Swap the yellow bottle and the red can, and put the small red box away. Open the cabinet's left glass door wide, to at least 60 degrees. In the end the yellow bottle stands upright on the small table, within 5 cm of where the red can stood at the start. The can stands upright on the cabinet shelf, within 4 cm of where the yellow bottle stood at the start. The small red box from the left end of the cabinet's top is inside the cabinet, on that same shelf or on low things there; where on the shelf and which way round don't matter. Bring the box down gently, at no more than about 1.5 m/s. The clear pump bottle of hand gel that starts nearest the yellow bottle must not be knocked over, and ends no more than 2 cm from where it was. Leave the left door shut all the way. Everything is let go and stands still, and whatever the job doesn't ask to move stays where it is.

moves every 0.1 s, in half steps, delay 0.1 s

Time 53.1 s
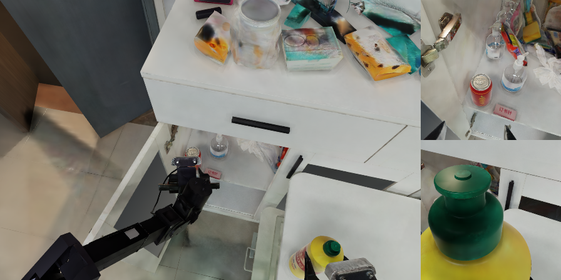C559 R558651273487536592599500514061 L485688337499551586600500501041

R492472475512498500490 L479434469492516503494
R496474486510500500490 L487458480494512503500
R502474498510502502490 L480466479492514503488
R505472505512502502490 L474458476488518504488
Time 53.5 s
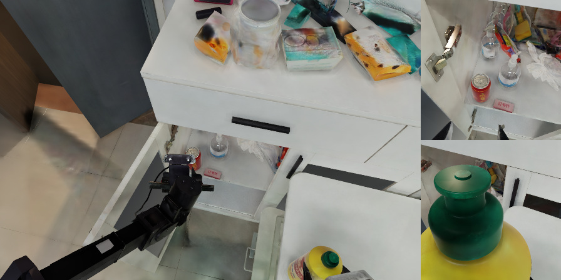C559 R557652268485537592599500517061 L482677333506554584600500493031

R503470506512502502490 L468436477490520504493
R501468506512502502490 L479458483494516503500
R501468506512502502490 L479462481492516503488
R503470506512502502490 L474454478488520504488
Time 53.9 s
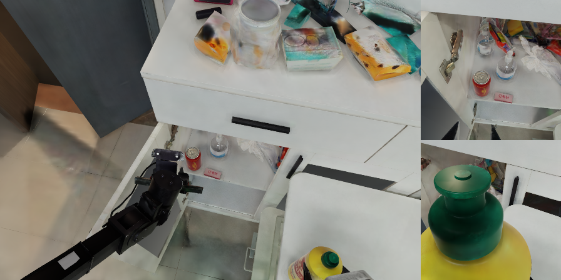C559 R557652268485536592599499516061 L477667329514558580598501482019

R501474506510502500490 L468436477490522504493
R501484504506500501490 L479456483492516503500
R500492502 L471468484490518504490
L457468482488524504491
